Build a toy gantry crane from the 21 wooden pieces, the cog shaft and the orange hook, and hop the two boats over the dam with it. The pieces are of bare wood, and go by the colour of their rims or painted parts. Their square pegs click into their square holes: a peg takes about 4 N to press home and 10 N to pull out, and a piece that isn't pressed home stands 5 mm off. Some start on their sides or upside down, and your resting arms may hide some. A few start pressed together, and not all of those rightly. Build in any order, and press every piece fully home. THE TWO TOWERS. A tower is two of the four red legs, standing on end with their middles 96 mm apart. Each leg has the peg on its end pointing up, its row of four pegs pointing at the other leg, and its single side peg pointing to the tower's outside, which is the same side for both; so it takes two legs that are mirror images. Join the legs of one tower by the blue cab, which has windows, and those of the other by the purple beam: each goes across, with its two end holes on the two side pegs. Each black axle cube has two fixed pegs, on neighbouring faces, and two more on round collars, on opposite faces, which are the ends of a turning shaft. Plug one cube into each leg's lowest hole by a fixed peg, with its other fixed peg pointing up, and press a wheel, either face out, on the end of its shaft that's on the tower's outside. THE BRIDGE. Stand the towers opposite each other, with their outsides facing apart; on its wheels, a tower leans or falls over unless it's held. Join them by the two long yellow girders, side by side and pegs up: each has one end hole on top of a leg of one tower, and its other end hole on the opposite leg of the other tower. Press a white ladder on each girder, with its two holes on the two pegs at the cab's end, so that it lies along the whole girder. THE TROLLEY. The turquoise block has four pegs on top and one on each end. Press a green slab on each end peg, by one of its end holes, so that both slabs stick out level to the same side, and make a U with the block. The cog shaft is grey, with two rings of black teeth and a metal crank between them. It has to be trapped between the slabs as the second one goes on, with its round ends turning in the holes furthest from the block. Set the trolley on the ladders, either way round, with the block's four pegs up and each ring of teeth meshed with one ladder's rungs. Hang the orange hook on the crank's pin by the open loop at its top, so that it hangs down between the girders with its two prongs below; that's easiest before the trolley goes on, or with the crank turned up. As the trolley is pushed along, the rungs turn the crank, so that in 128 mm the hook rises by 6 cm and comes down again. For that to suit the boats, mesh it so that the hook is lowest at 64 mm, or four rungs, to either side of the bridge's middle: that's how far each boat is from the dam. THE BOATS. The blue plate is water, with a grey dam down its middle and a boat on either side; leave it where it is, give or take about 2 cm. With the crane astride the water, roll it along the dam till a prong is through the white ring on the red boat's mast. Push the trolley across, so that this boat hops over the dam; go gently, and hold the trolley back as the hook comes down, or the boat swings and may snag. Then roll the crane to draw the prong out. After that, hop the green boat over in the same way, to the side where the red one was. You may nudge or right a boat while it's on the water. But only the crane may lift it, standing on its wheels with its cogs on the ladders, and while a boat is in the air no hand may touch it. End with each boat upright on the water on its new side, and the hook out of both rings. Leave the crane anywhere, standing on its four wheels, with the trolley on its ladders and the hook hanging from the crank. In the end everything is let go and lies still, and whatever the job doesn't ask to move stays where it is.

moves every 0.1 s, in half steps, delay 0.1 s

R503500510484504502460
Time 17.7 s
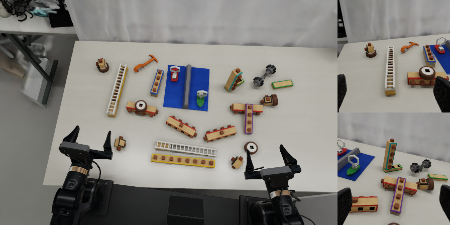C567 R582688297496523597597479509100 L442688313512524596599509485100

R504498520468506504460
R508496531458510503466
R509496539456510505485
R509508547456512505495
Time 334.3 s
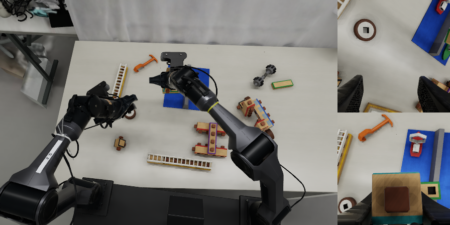C567 R504689361485585551599512509031 L467694333531589533584458533063

R479554440493516491490 L473502511519524524500
R483552438495516491490 L473502511519524524500
R487554435495516491490 L473500511519524522500
R488554433497514490490 L473500511519522522500
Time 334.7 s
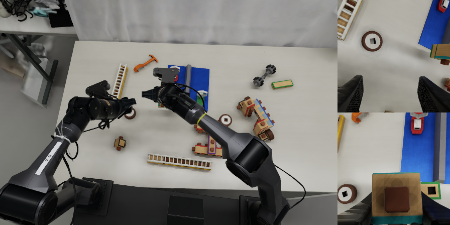C567 R499698349494587548600508499031 L463694334525589538593467517063

R492552432499514490490 L475500511519524524500
R494550432501514490490 L475500511517524524500
R497546438503514490490 L477498511517522522500
R501532460503510492490 L483498508514516517500
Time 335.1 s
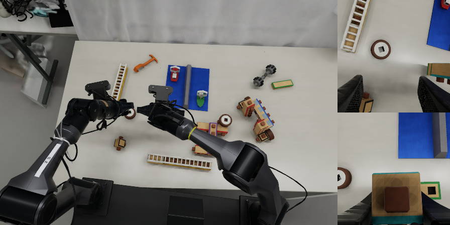C567 R496705338500588548600504492031 L460695335520589541597476505063

R505534473503506494490 L483498508514516517500
R508538483501504494490 L483496510512518517500
R509540487501504494490 L483496510512518519500
R505538487502502496490 L483496510512516517500
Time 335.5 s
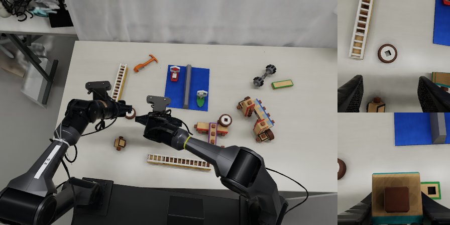C567 R496710332504587548599502487031 L457695336516589543599485494063

R503532492 L487496508511512511500
R504530496 L487496508512516515500
R504528500 L483496508514520519500
R504526502 L481496510515522522500
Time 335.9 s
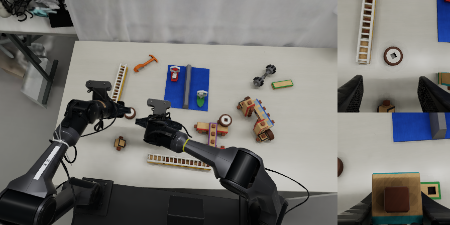C567 R496712331504587549599502487031 L455694337513588546599492486063

R506524501501498494490 L485496510512516517500
R506526499501498494490 L491496507509510509500
R506528499499498494490 L496496504507506505500
R506528499 L496498504504504504500
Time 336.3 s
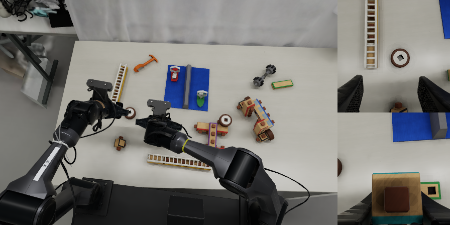C567 R496713331505587549599502486031 L453694337511587548598499480063

R504528500 L498498502
R506524499 L498498502
R506522499
R506520501499500494509
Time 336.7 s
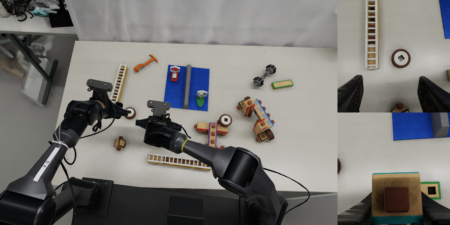C567 R496715331505587549599502487031 L453694338511587549598500479063

R506518501
R506518501500498496520
R504512502502498496520
R504508500500498498511
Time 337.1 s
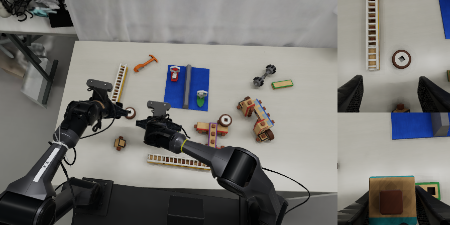C567 R496716331506587549599501487049 L453694338511586549598501478063

R504506498
R502506498
R500504498
hold
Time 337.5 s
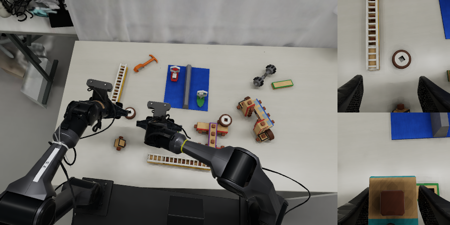C567 R497717331506587549599500487051 L453694338511586549598501478063

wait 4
R499482488
R497460476
R499440488504504504500
R500422502507506509500
R505418544512510519517
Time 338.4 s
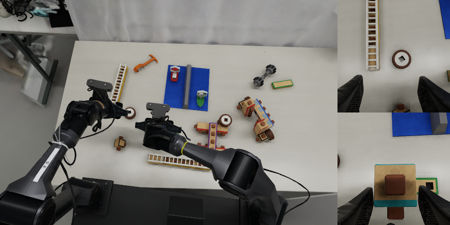C567 R496713329505587549599501487051 L453694338511586549598501478063

R511420575517512526517
R519422598522514530508
R522420606524514530500
R524416606525514529500
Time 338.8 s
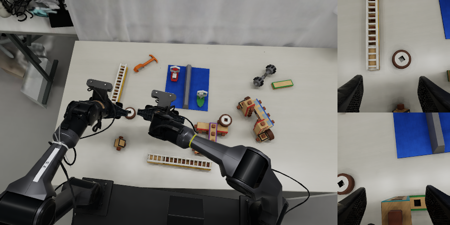C567 R498703339499583555597513482067 L453694338511586549598501478063

R528412603527514529500
R532408601527512529500
R537406598527512529500
R543404594529510527500
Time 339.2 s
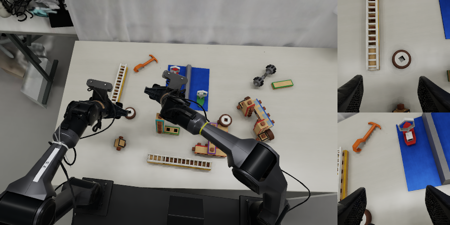C567 R503692357491575566592532477067 L453694338511586549598501478063

R546402589529510525500
R550400585531510523500
R554396582531510523500
R559394578531510523500
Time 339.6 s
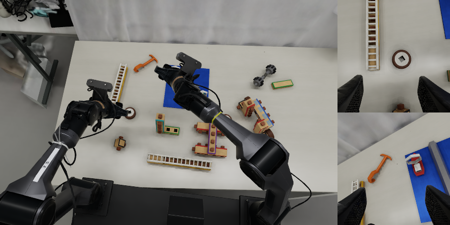C567 R510681371487564576586546477067 L453694338511586549598501478063

R563394573531510521500
R566392567532510518500
R568390563532508518500
R571388558532508516500
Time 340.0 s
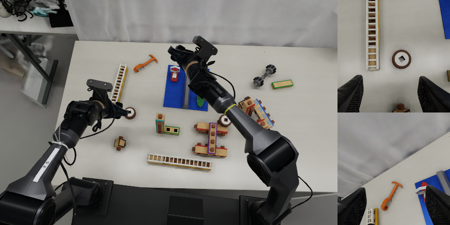C567 R520668382486551585579557479067 L453694338511586549598501478063

R575386554532508516500
R578388547534508514500
R579388543534508514500
R581412539529508511500
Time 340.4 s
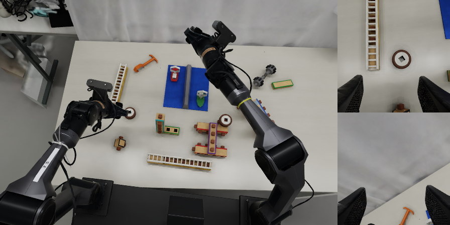C567 R531657390486539591574565483067 L453694338511586549598501478063

R585434537523508505500
R567454527517506504500
R563488521510504501500
R558514517504504498500
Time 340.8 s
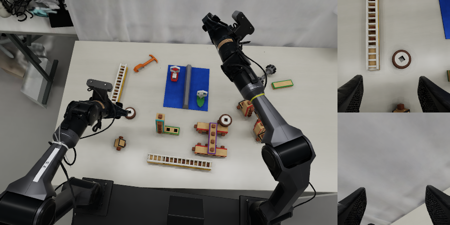C567 R544650396489529595571570487067 L453694338511586549598501478063

R554524516
R556534514498504498500
R558542514496504498500
R554542512
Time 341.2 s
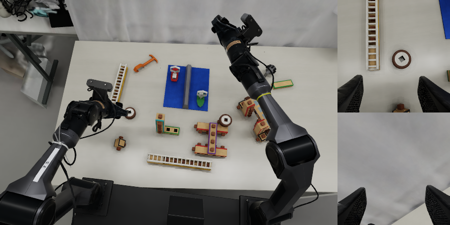C567 R551656398491531595571569484067 L453694338511586549598501478063

R556550512496504498500
R559552509494504499500
R553546508
R557548506494502499500
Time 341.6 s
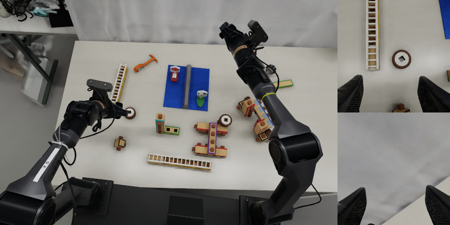C567 R560665399493535593571568480067 L453694338511586549598501478063

R559552503494504501500
R555546502494502499500
R556550500494504501500
R558552495494504501500
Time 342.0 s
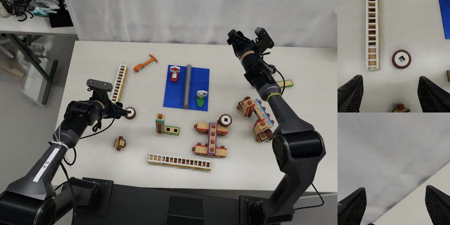C567 R570676399495540591570567474067 L453694338511586549598501478063

R552546494494502501500
R553548492494504503500
R557552489494504503500
R551548490494504503500
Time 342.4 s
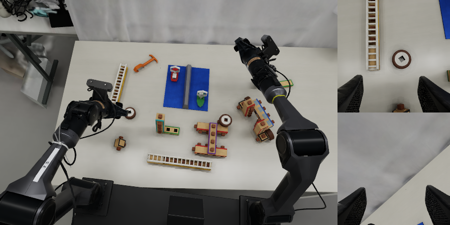C567 R579685398496545589568566470067 L453694338511586549598501478063

R553550486494504505500
R554552482494504505500
R550546482494502505500
R552548478494504505500
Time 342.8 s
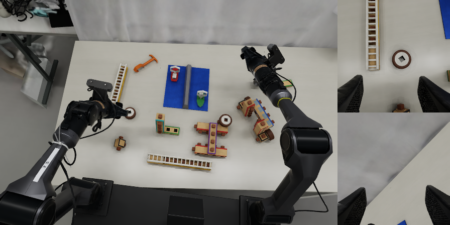C567 R587695394497549587565567464067 L453694338511586549598501478063

R551552474493504507500
R546546477495502507500
R547548472493504509500
R549550468493504509500
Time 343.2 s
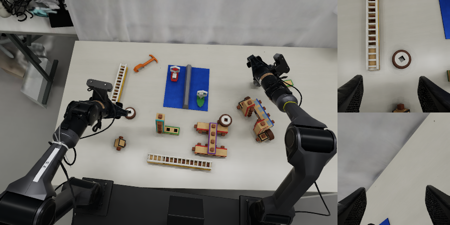C567 R594704390497553585561568459067 L453694338511586549598501478063

R543546469493504507500
R542548465493504509500
R538544465493504511500
R535538468495504511500
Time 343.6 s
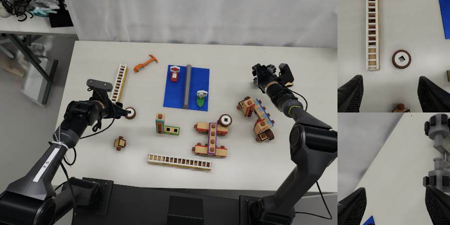C567 R601713383496558582556569454067 L453694338511586549598501478063

R527528475497504506500
R522524483497502506500
R517522488
R517520492499502506500
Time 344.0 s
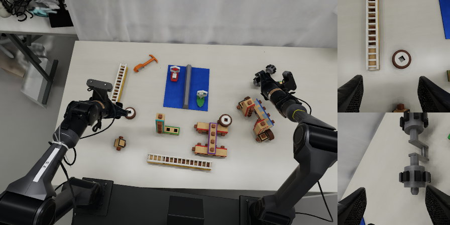C567 R604718380495560580553570451067 L453694338511586549598501478063

R513518492
R513516494498502502500
R511512495
R511512495500502502500
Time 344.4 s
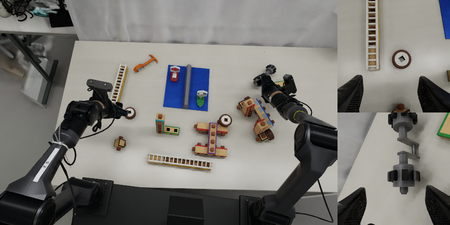C567 R606721379495561579551570450067 L453694338511586549598501478063

R513512494500502504500
R512508497
R510504497
R508500499
